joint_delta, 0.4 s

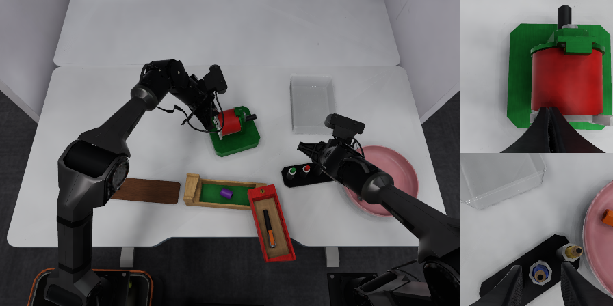R joints 25 87 -46 -38 38 74, 322 -252 135, 45 -19 -87, -39 -92 0, 30. L joints -19 131 -111 -23 60 60, 458 43 120, 12 -41 -90, -95 -31 1, 0. Camera -4 -4 876, 41 0 -91, 0 -100 0

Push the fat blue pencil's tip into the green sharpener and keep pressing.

R500503504494494506501 L501501500504499498501
